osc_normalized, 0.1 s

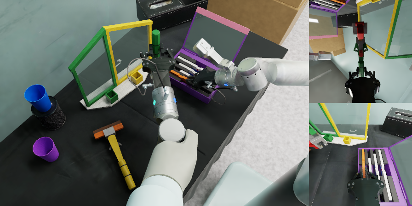R 474 -112 55, 74 5 -67, 6 -100 -1, 10. L 530 19 288, 72 -68 9, 69 73 0, 22. Camera 213 419 840, 33 -40 -86, -78 -63 0

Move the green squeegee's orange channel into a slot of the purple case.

[0.002, 0.001, -0.013, 0.000, 0.000, 0.000, 1.00, 0.000, 0.000, 0.000, 0.000, 0.000, 0.000, 1.00]
